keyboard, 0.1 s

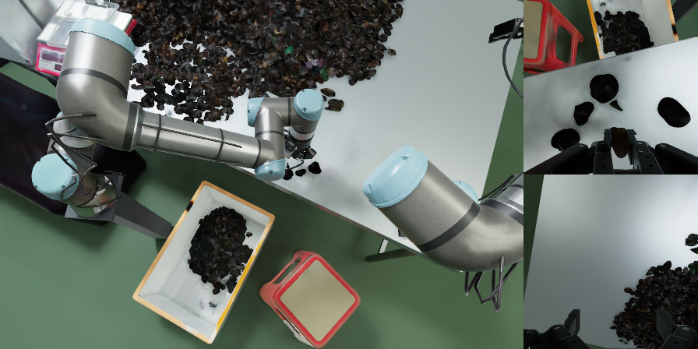R 628 587 569, 2 88 47, -100 -1 5, 88. L 126 945 411, 0 100 0, -77 0 64, 21. Camera 1009, 1 94 33, 100 -1 0

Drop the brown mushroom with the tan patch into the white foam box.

-
